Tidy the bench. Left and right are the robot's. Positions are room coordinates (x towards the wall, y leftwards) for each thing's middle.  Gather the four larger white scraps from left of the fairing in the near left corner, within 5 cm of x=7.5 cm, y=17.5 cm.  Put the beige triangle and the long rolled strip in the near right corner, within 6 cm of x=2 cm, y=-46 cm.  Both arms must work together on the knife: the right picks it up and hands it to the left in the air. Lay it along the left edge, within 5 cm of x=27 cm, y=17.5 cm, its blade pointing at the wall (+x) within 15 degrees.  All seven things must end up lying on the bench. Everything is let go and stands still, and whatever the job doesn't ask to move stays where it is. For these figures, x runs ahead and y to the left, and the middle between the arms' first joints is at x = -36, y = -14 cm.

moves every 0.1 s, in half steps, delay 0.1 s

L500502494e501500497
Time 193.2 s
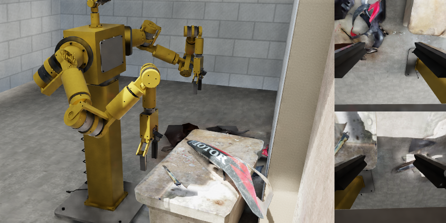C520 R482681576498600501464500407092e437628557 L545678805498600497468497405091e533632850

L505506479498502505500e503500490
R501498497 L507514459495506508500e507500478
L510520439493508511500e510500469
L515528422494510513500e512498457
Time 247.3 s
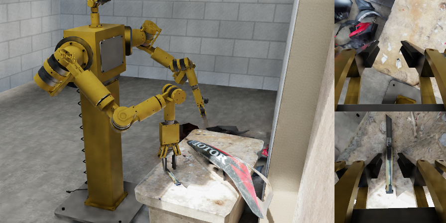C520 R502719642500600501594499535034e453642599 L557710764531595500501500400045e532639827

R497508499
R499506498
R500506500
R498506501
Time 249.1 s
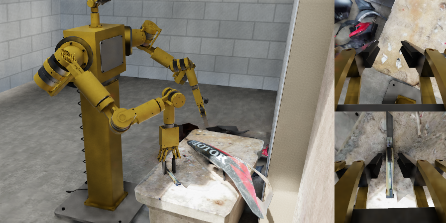C520 R502723642500600501594499535034e452644599 L557710764531595500501500400045e532639827

R500500500498500501466
R501500502500500500478
R500500500500500500484
R499500498500500500484
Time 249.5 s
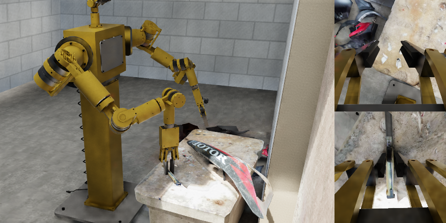C520 R502723641500600500594500535017e452643599 L557710764531595500501500400045e532639827

R500500500500500500484
R497488499
R496476499
R497472499
R497472497
R497472497
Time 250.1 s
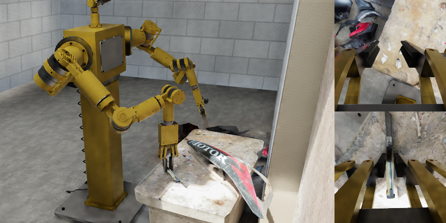C520 R501719641500600500593500536017e453642599 L557710764531595500501500400045e532639827

R497470497
R497472497
R499486498
hold
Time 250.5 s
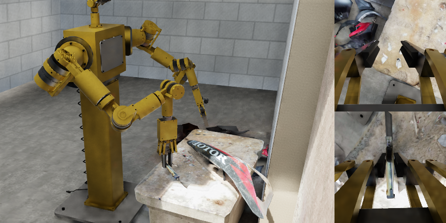C520 R500714641500600500593500536017e454641598 L557710764531595500501500400045e532639827

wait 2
R502500499e501500502
R503498501500504500490e501498502
R503498503500510500490e503498503
R504498505500512500490e502498506
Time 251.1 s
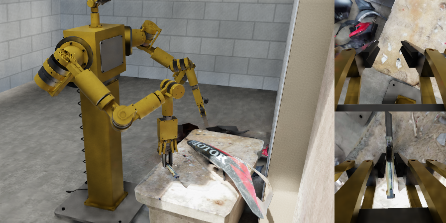C520 R500713641500600500594500533017e454641598 L557710764531595500501500400045e532639827

R505496507500516500490e503498508
R507494508499520498490e505498509
R508494510499522498490e505496509
R508494510500526500490e506496511
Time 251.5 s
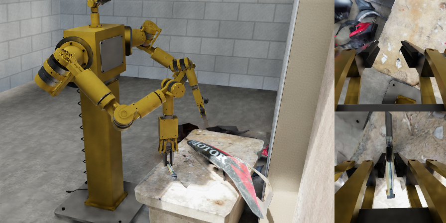C520 R501712642500600500598500520017e455640599 L557710764531595500501500400045e532639827

R510494511500530500490e507496512
R511492513501532497490e507496512
R512490515501534497490e507496514
R511490513500536500490e508494516
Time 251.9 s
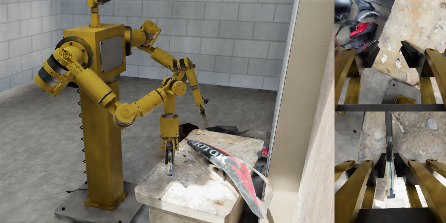C520 R503711644501600499600499496017e456639602 L557710764531595500501500400045e532639827

R512490515500540500490e509492518
R512490517501542497490e509492518
R513490519501542497490e507492519
R511488519499544498490e510490522
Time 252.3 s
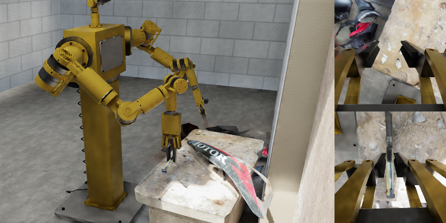C520 R505709647501600499594498465017e458638605 L557710764531595500501500400045e532639827

R511486519499546498490e511490524
R511486519501546497490e508490523
R511488519502548499490e508490523
R511488519502550499490e509488524
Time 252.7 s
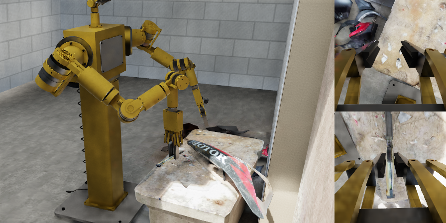C520 R508706650502600498572497430017e460635610 L557710764531595500501500400045e532639827

R510486522499550498490e509486524
R510486522499550498490e509486524
R510486522501550497490e509488524
R508486523501550497490e506488523
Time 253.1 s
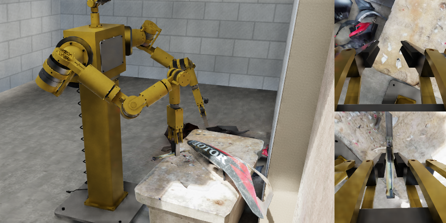C520 R510704654503600498544497410017e461633614 L557710764531595500501500400045e532639827

R507486521501550497490e507486525
R507484521501550497490e507486525
R507484521499548498490e507484525
R507486521499548498490e507484525
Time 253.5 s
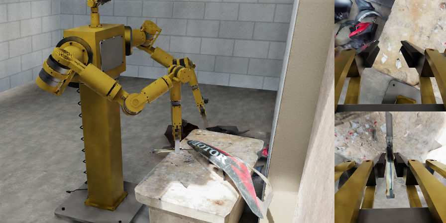C520 R511701658503600497506497400017e462631619 L557710764531595500501500400045e532639827

R506486521501548497490e506486523
R503486520501546497490e504488522
R505486519499544498490e504486522
R505486519499544498490e504486522
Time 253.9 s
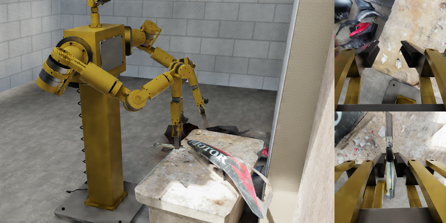C520 R512699661503600495469497405017e464628623 L557710764531595500501500400045e532639827

R502486518501542497490e503488520
R502488516501540497490e502490516
R502490516499538498490e502490518
R502488516499536498490e502488518
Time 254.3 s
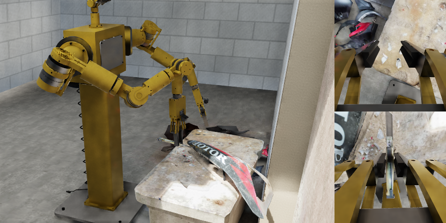C520 R513696664503600494440497420017e464626627 L557710764531595500501500400045e532639827

R501488515501534497490e501490515
R500490513501530497490e500492513
R500492513499528498490e501492515
R500492513499526498490e501492515
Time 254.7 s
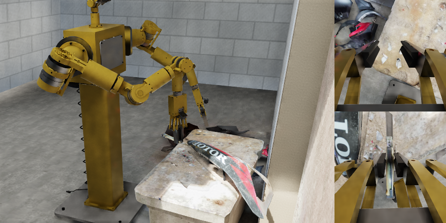C520 R513694667503600494422498438017e465624630 L557710764531595500501500400045e532639827

R500492511499522498490e500494511
R501494508499518498490e501494508
R500494506499516498490e500496506
R499496504499514498490e499498504
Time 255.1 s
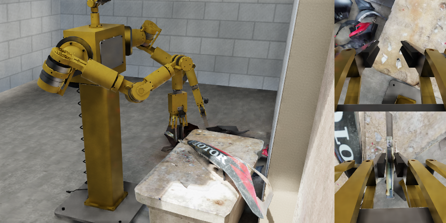C520 R513693669503600493412499452017e465622633 L557710764531595500501500400045e532639827

R499498504500508500490e499498504
R499498503500504500490e501500502
Re500500500
hold
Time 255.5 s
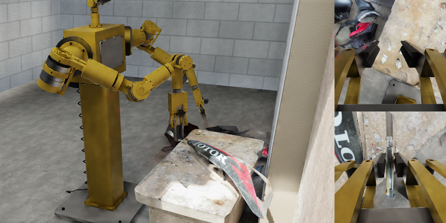C520 R513693669503600492410500457017e465622634 L557710764531595500501500400045e532639827

hold
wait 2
L491496476498508501500e502496487
L469488413495528504500e508488450
L437470342494552506500e510474403
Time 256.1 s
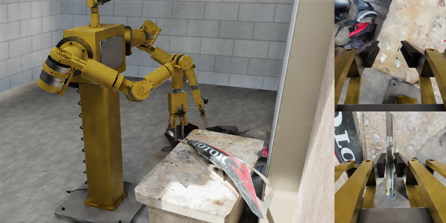C520 R513693669503600492410500457017e465622634 L555710760530595498495499400045e533638823

L403448289493572505500e508454363
L373426265492584501500e501432342
L354412272492590496500e487416339
L348408302495588491500e472406351
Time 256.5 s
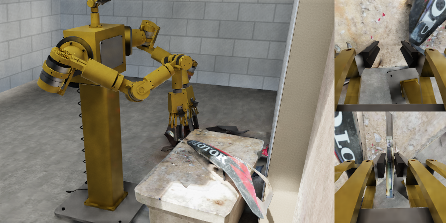C520 R513693669503600492410500457017e465622634 L533700718520596480444495417045e533628799

L358416343496576489500e462408371
L385434388498560488500e461424404
L431460438499536492500e473452442
L472482474499512496500e487480477
